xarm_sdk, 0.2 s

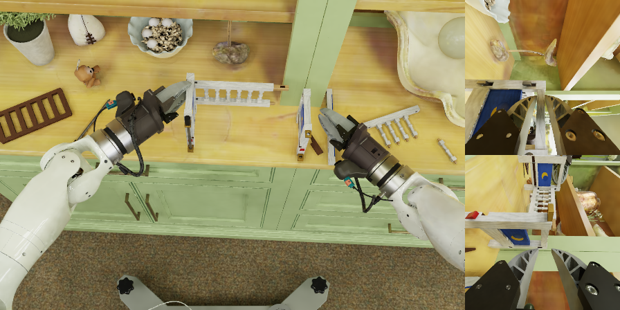R 576 -222 129, 73 68 0, -1 0 100, 21. L 610 67 186, 66 -75 -2, 1 -1 100, 12. Camera 85 -26 1048, 40 0 -92, 0 -100 0
right.set_servo_cartesian([575.7, -222.4, 128.9, 89.8, 0.3, 133.1])
right.set_gripper_position(226)
left.set_servo_cartesian([609.6, 67.1, 186.3, 90.9, 0.1, 41.6])
left.set_gripper_position(129)

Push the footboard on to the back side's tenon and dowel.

right.set_servo_cartesian([576.7, -223.4, 126.9, 89.8, -0.5, 132.9])
right.set_gripper_position(219)
left.set_servo_cartesian([609.5, 67.1, 186.3, 90.8, 0.1, 41.6])
left.set_gripper_position(0)
